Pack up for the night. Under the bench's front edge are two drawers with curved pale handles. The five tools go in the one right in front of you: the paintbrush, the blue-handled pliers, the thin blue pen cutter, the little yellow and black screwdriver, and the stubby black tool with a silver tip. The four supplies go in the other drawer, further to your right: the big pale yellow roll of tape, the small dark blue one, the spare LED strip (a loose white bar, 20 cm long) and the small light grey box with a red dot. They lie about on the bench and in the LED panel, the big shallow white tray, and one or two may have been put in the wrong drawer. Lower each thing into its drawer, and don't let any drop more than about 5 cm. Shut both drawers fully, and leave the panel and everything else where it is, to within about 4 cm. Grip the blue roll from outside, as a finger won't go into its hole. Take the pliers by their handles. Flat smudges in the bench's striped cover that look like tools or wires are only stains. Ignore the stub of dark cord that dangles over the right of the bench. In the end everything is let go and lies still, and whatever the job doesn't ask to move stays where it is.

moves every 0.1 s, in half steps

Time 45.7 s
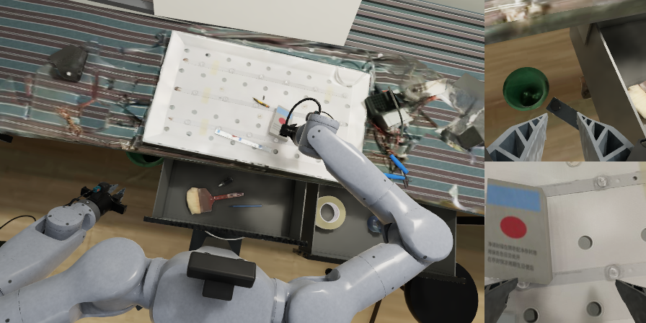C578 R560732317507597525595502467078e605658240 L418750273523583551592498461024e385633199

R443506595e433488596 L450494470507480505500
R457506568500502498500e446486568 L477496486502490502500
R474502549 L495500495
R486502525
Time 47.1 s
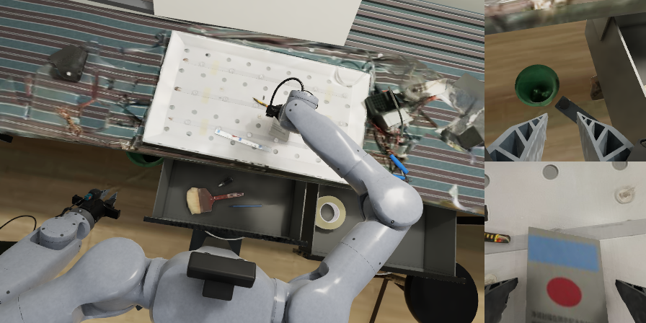C578 R553740333508597525594500467078e593660255 L413750270519582554594500467024e387631195

R501532506
R501536508
R501524504500500500460
R500508500500500498460
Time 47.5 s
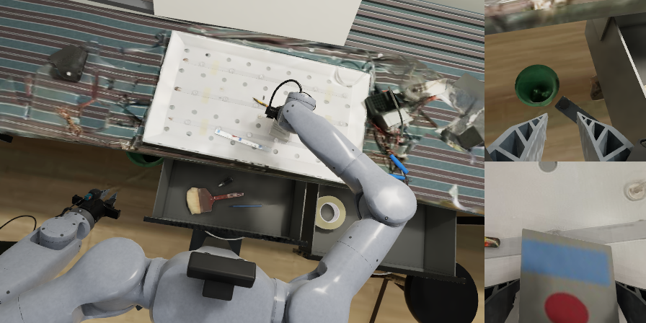C578 R553745334508597525594500467069e592662256 L413750270519582554594500467024e387631195

R500500500500500500460
R500500500500500500460
R500500500500500500460
hold
R500482498
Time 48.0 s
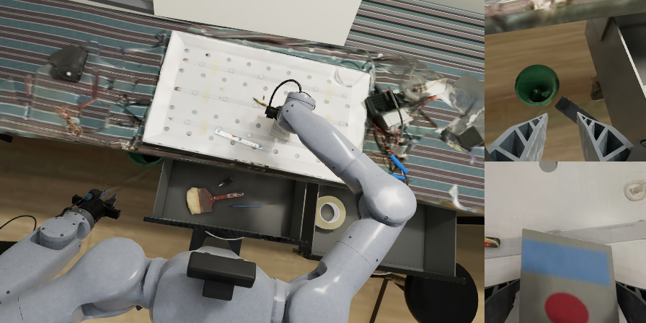C578 R553745334509597524594500467069e592662256 L413750270519582554594500467024e387631195

R499464496
R498452498
R500452500
R500472502
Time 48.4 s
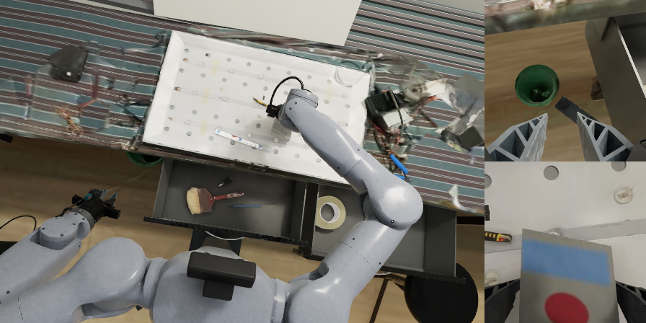C578 R553738332509597524594500467069e593659255 L413750270519582554594500467024e387631195

R501488504
hold
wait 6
R508486485499496506490
R514472471498492512490
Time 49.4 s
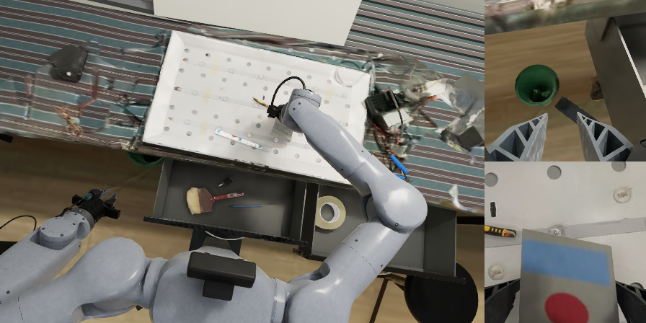C578 R553735331505597524595503470069e596658252 L413750270519582554594500467024e387631195

R532454450497490519490
R543444430496488523490
R567450412500490522490
R578460398503490520490
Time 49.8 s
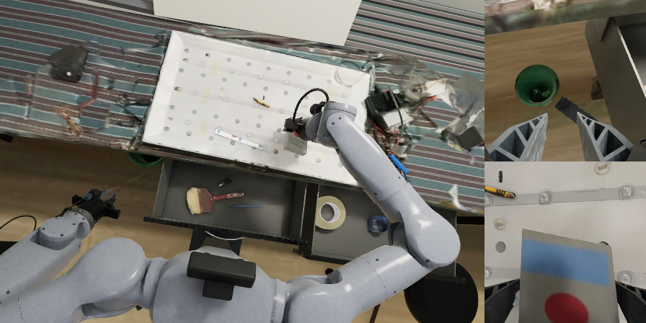C578 R561725315487597521597517481069e608655233 L413750270519582554594500467024e387631195

R585486387512502514490
R582504385520516509490
R574522372521526507490
R572528371523532506490
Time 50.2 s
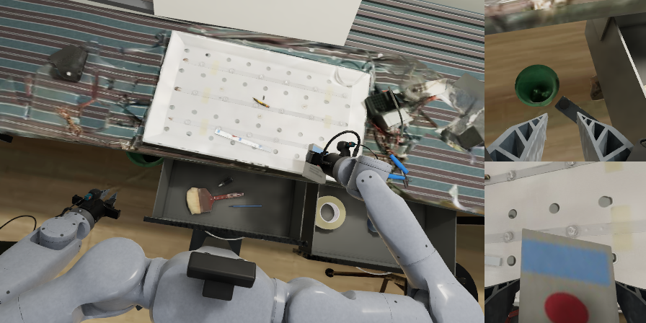C578 R576725293484591539593527475069e615656197 L413750270519582554594500467024e387631195

R572542369511538502490
R576552374499544496490
R577562388491542493490
R578570394485540492490
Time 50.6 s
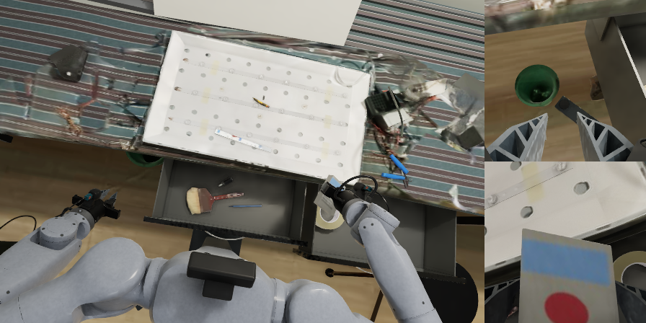C578 R591736269499591541583524450069e608654170 L413750270519582554594500467024e387631195

R582580407482534491490
R580588418480530491490
R583596427480526491490
R582598434482520491490
